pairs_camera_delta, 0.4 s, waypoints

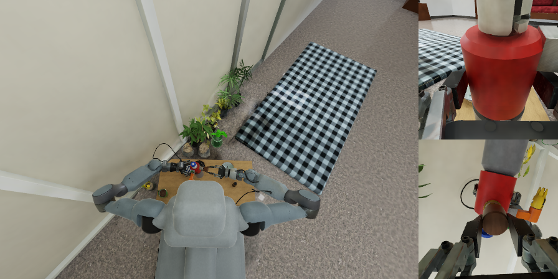R -14 209 1181, -97 -12 21, -16 97 -18, 32. L -85 207 1215, 99 7 12, -1 89 -45, 68. Camera 1557, 2 -42 -91

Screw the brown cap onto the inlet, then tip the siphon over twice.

R: position x=-4 y=-2 z=+1 rotation rx=+0.0 ry=+0.0 rz=+0.1 grip=-32 | L: position x=+0 y=+0 z=+0 grip=-41
